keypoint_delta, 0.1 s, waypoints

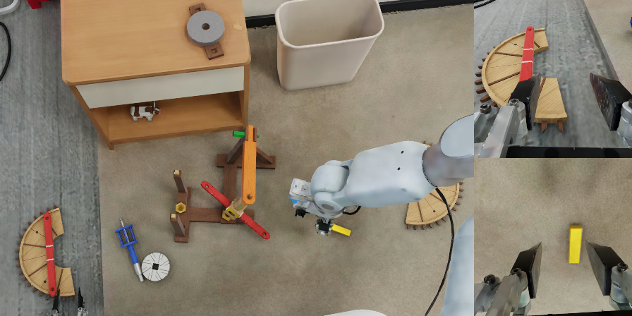R 229 1358 302, 10 99 -6, 30 2 95, 43. L -421 1379 133, -15 37 92, 98 15 10, 47. Camera 1443, 0 94 34, 100 0 0

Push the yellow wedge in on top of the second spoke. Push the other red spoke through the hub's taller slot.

R506500518509500496517497503 L464520493485497503477497490
